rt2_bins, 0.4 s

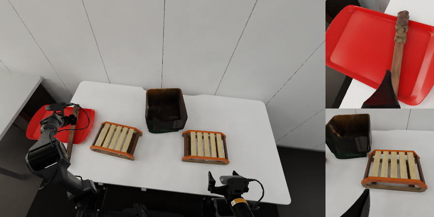R 109 -280 273, 85 12 -51, 12 -99 -3, 100. L 340 526 177, 47 31 -82, 39 -91 -12, 66. Camera -87 -25 1022, 56 2 -83, 9 -100 3

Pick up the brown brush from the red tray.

0 128 128 128 128 128 128 0 129 131 124 128 128 129 90
